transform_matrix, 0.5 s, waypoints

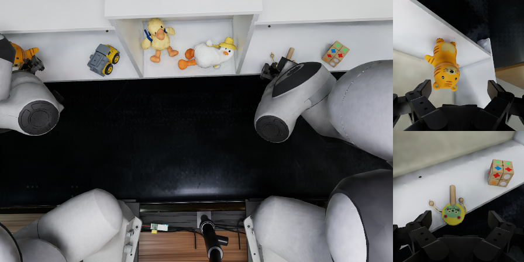R 431 -288 159, 67 -36 -64, -48 -88 0, 85. L 400 469 238, 54 60 -59, -73 68 1, 85. Camera 80 -19 931, 22 1 -97, -1 -100 -1
right matrix: 0.565 -0.476 0.674 0.431 -0.307 -0.880 -0.363 -0.288 0.766 -0.002 -0.643 0.159; gripper: 0.085
left matrix: -0.407 -0.735 0.542 0.400 -0.428 0.678 0.598 0.469 -0.807 0.011 -0.590 0.238; gripper: 0.085

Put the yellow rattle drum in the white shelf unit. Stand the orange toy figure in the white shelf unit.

right matrix: 0.562 -0.479 0.675 0.431 -0.306 -0.878 -0.368 -0.290 0.769 0.001 -0.639 0.159
left matrix: -0.407 -0.734 0.544 0.403 -0.430 0.679 0.595 0.469 -0.806 0.008 -0.592 0.239
